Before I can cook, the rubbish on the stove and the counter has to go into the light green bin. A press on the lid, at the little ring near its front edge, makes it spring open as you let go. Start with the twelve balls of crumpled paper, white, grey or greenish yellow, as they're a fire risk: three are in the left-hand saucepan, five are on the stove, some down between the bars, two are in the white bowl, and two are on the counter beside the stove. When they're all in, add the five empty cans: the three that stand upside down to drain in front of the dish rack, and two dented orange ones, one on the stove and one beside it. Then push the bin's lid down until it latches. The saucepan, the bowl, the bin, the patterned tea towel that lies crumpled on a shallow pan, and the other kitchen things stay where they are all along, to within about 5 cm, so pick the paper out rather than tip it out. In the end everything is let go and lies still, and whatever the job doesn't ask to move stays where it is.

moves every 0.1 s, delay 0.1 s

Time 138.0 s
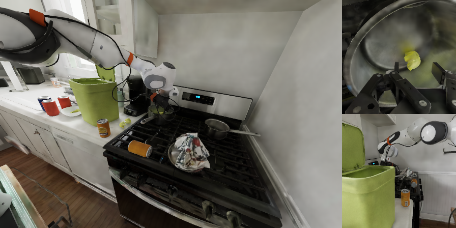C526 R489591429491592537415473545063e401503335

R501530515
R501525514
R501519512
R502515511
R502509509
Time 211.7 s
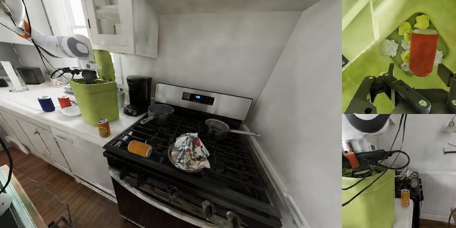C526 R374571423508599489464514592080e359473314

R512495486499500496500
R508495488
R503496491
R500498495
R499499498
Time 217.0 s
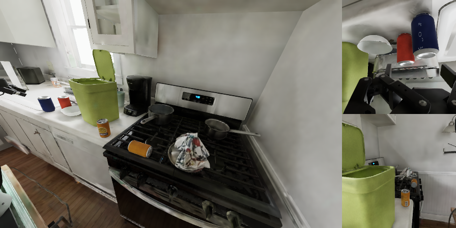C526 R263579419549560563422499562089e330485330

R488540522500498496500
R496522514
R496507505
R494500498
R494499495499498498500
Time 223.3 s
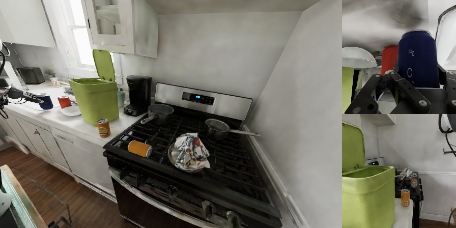C526 R272590436548563560424496565066e330492338

R568421478495504509490
R571427477495504508490
R574431478495504508490
R575432478495504508490
R577432481496504509490
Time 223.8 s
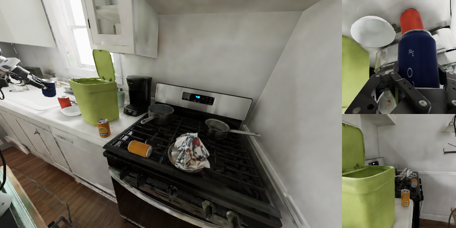C526 R294563435542574552431489571066e342476318

R578432483496504509490
R578434484497505509490
R576436484497505509490
R574439484497504510490
R573442484497504510490
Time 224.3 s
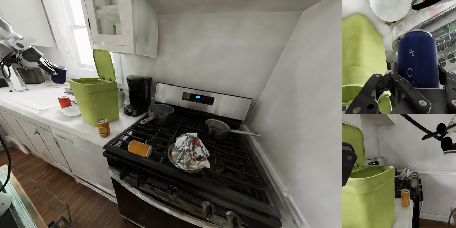C526 R321538435536582545440483578066e346469297

R573449484497503510490
R571455485497503510490
R572469486496503510490
R572480487496503510490
R571498486496502509490
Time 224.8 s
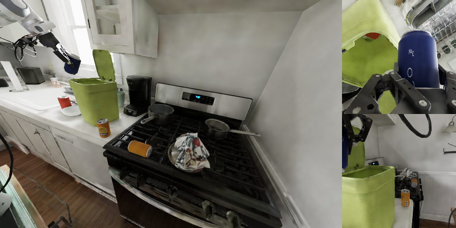C526 R351523434529587541448478583066e349468288

R568511485496502509490
R558528480496501509490
R550541476497500509490
R535555474495500509490
R524562473494500510490
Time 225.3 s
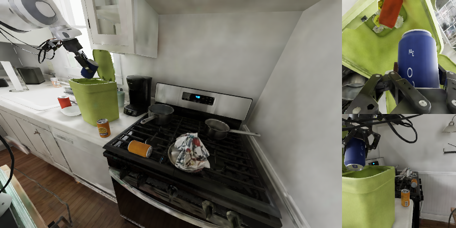C526 R375533430522591534455478587066e352468289

R508568479490499512490
R497572486486499514490
R491569494486498513490
R488566499487498512490
R490551500491498509490
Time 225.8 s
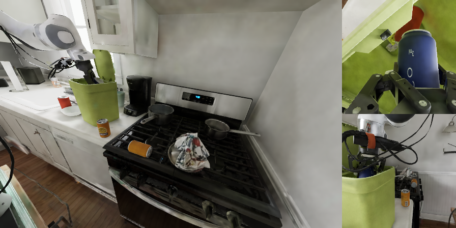C526 R376561425509598518459487590066e355469296

R493536501495498507490
R496515501499498505515
R497502500500498504515
R498494499501499503515
R498492499502499503508
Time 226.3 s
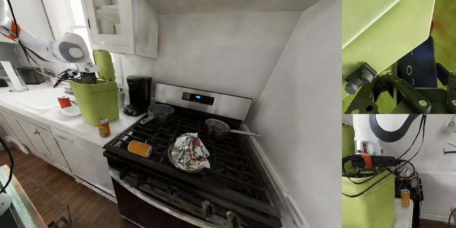C526 R375572426506599513459491591080e357470304

R498493498501499503500
R498494497501499503500
R499494497
R500495496
R500496496
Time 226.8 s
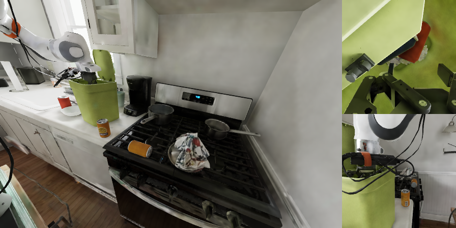C526 R375570426503599514459488590080e357470303

R500498496
R500500495
R500502495
R500502496
R499502497
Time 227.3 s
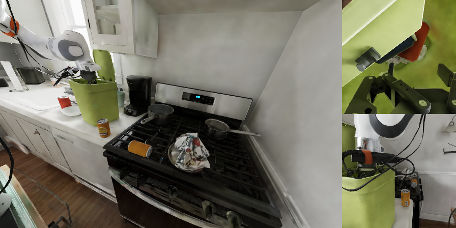C526 R375570426503599514459488590080e357470302

R499501498
hold
hold
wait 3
R500485500500499499500
R500469500501498499500
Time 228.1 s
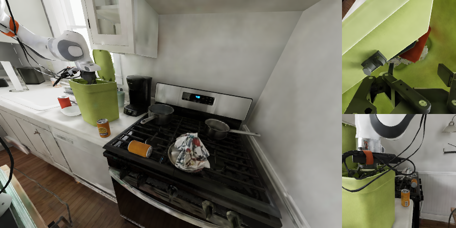C526 R375570425503599514458489590080e356469301

R499448500502494497500
R498432500504491495500
R486427497505489492500
R476429493506488490500
R461441490507488487500
